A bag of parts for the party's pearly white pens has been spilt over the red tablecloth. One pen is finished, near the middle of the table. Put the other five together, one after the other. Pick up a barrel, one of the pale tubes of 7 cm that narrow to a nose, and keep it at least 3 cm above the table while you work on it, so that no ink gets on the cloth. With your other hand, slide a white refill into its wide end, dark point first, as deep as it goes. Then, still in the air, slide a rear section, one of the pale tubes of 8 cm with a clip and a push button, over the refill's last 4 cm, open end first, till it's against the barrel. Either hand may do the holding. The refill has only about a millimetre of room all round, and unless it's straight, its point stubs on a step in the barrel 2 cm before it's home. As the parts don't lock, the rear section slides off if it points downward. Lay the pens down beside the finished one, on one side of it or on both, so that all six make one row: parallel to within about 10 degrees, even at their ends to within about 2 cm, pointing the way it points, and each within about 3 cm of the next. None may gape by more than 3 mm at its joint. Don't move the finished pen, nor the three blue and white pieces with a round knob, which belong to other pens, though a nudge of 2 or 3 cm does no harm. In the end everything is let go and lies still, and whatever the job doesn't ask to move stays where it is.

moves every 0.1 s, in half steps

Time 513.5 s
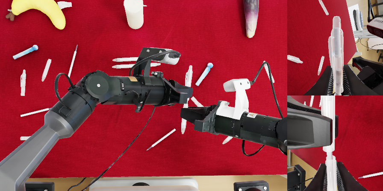C587 R520663247421559518561578514010 L523660258585553504552418478010

L498502496
L498502494
L499502492
L499502492
L499502490
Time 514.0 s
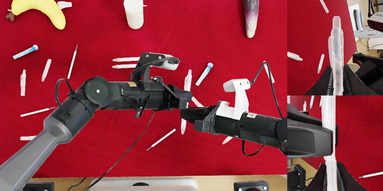C587 R519663247421559518561578514010 L522660255585553504552418478010

L499502492
L498502496
L500502496
L499502490
L499502490
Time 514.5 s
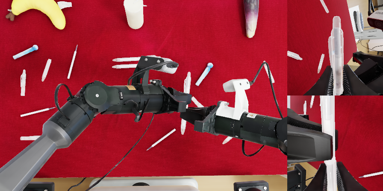C587 R519663246421559517561578514010 L522660254585552506552418478010

L501502492
L500504494
L502504494
L502504494
L500504494
L500504494
L500504494
L502504494
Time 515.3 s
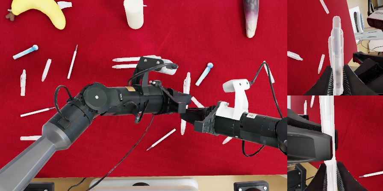C587 R519663246421559517561578514010 L522660254585552506552418477010

L500502494
L500502494
L500502496
L500502496
L502502496
L502502496
L500502496
L500502496
L500502496
L500502496
L502502496
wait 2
L502500504
L501498510
L501498510500500500514
L501498510500500498512
L501498510500500498510
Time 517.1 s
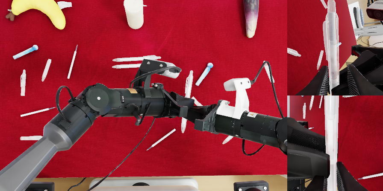C587 R520663247422559519562577514010 L523660252585553503552418476020

R498500494 L496498524
R498502494 L496498526502494498500
R498502494 L496498526502494498500
R496500494 L484492523502494498500
R496502494 L472488522502492500500
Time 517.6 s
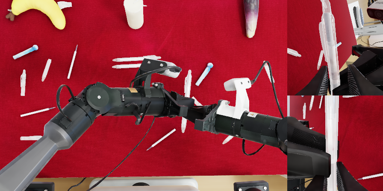C587 R520663247421559519562577514010 L523660252585553503552418476021

R498502494 L463482513502494500500
R498502494 L457478507502494500500
R498502494 L461482485502494498500
R498502494 L467488467502494498500
R498502496 L476500448502494498500
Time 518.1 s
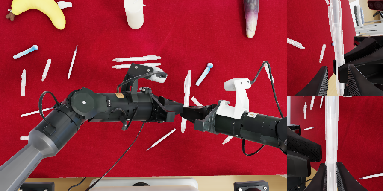C587 R519663247421559518561578514010 L516659249585553502552418476021

R500502496 L485502443502492498500
L493500461504492498500
L498502472504492498500
L504504480504492498500
L503504486504492498500
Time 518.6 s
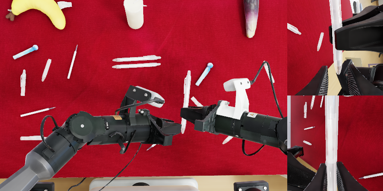C587 R519663247421559518561578514010 L516662237585553502552418476021

L508504499504492498500
L513504511504492500500
L513504515504492500500
L513506517502492500500
L512506521502492500500
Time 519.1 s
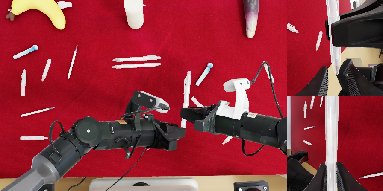C587 R519663247421559518561578514010 L518663235585553502551418476021

L514504523502492500500
L510504523502492500500
L510504523502492500500
L510502523502492500500
L506500521502492500500
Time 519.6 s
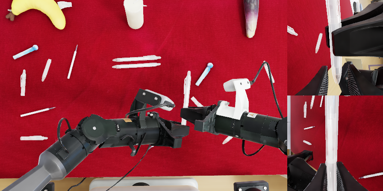C587 R519663247421559518561578514010 L521664236585553503552418476021

L503498518502492500500
L501498516502492500500
L501498518502494500500
L501498518502494500500
L499498518502494500500
L497500514502494500500
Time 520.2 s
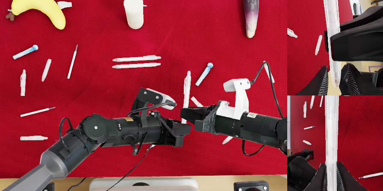C587 R519663247421559518561578514010 L521664237585553504552418476021

L497500512
L497500508
L498500504
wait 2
L500500504
L500502506
L500502506
